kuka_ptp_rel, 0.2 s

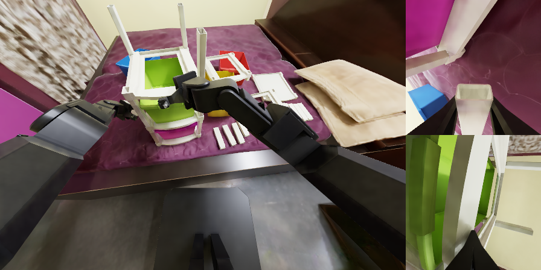R joints -46 7 54 -104 22 47 49, 583 110 409, 76 52 -39, 33 21 92, 0. L joints 55 -27 -51 0 -69 1 44, 713 463 129, 57 -22 -79, -65 46 -61, 38. Torso joints 122. Base. Camera 220 26 683, 50 0 -87, 0 -100 0

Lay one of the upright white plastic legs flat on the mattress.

R: PTP_REL {A1 -0.49, A2 -0.26, A3 -0.81, A4 -0.29, A5 -1.19, A6 1.08, A7 0.72}
L: PTP_REL {A1 0.10, A2 0.09, A3 0.00, A4 -0.48, A5 -0.13, A6 0.53, A7 0.09}
L: GRIP(0.0)
SET_torso({t1 3.1})
